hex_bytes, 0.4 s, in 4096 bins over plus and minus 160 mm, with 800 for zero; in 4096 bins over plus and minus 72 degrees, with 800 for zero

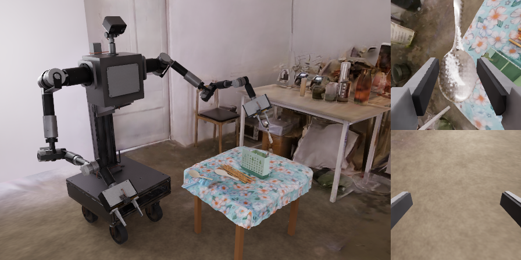R -276 821 1118, 57 67 -48, -65 0 -76, 82. L 419 587 1711, 39 81 -44, -84 51 18, 33. Base. Camera 945, 0 34 94, 100 0 0

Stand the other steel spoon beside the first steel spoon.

8008008008008008000007C78498377E57FDCC9ABD8018007FE
